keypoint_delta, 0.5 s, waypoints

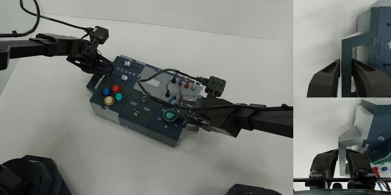R 166 679 260, 11 97 24, -91 0 41, 16. L -169 678 442, 10 97 22, 92 -1 -40, 15. Camera 750, 0 89 45, 100 0 0

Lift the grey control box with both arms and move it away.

R501499499506500496493500501 L500498499506501496494501503
